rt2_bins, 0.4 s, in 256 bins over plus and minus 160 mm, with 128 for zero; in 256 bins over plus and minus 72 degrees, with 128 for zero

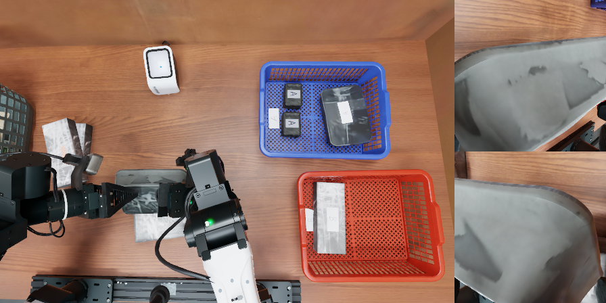R 275 -55 159, 6 64 -77, 2 -77 -64, 83. L 276 64 176, 13 -64 -76, 2 -76 65, 86. Camera 305 -196 699, 13 4 -99, 1 -100 -4

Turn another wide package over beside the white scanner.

0 147 125 102 129 78 126 39 149 126 100 131 78 126 29
